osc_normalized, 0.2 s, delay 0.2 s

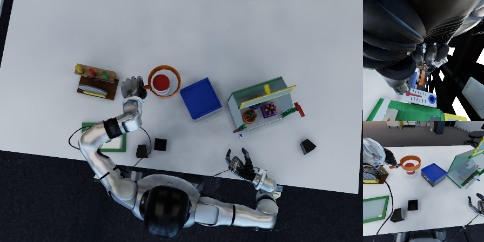R 219 -208 62, 95 29 7, 29 -96 3, 39, tips -14 -71 135, -14 -123 132, 0 -81 80, 14 -82 76, 29 -85 72. L 367 162 110, 18 -29 -94, 87 50 1, 14, tips -5 79 131, -8 106 130, -1 80 80, 14 84 74, 31 84 74. Camera 85 -33 1461, 14 3 -99, 20 -98 0

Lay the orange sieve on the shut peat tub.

[0.000, 0.000, 0.000, 0.000, 0.000, 0.000, 0.12, 0.000, 0.000, 0.000, 0.000, 0.000, 0.000, 0.000, 0.000, 0.000, 0.000, 0.000, 0.000, 0.000, 0.000, 0.000, -0.001, -0.244, -0.035, -0.013, 0.008, -0.144, 1.00, 0.000, 0.000, 0.000, 0.000, 0.000, 0.000, 0.000, 0.000, 0.000, 0.000, 0.000, 0.000, 0.000, 0.000, 0.000]
